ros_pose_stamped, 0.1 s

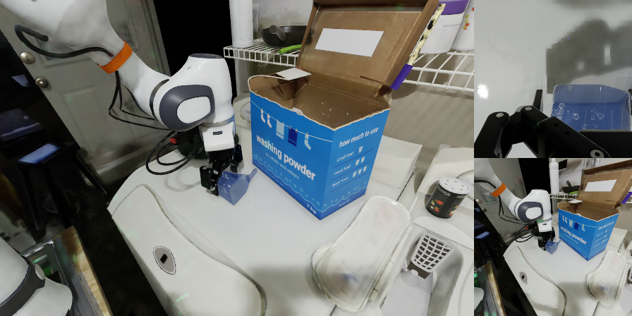R 491 -59 17, 0 0 -100, 98 18 0, 85. Camera 200 -465 454, 53 63 -57, 73 -68 -7
pose: {position: {x: 0.4914, y: -0.0585, z: 0.0166}, orientation: {x: -0.640, y: -0.768, z: 0.000, w: 0.000}}
gripper: {position: 0.0853}

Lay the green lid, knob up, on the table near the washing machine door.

pose: {position: {x: 0.4939, y: -0.0586, z: 0.0185}, orientation: {x: -0.640, y: -0.768, z: -0.002, w: -0.002}}
gripper: {position: 0.0854}
